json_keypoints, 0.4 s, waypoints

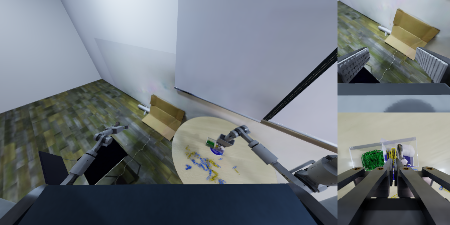R 463 -460 91, 26 -17 -95, -59 -81 -2, 2. L 615 426 184, 76 -3 -65, -1 -100 3, 81. Base. Camera 59 -2 904, 71 0 -70, -1 -100 -1
{"right": {"points": [431.6, -439.7, 204.9, 469.3, -451.2, 91.0, 456.1, -469.1, 90.6]}, "left": {"points": [523.6, 429.2, 261.8, 614.4, 375.3, 185.8, 615.9, 475.9, 182.8]}, "base": [0.0, 0.0, 0.000]}

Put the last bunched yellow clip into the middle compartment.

{"right": {"points": [437.7, -447.3, 182.6, 479.0, -458.8, 70.1, 469.5, -476.4, 70.2]}, "left": {"points": [524.0, 428.8, 262.0, 614.6, 375.1, 185.7, 616.1, 475.6, 183.0]}, "base": [0.0, 0.0, -0.001]}
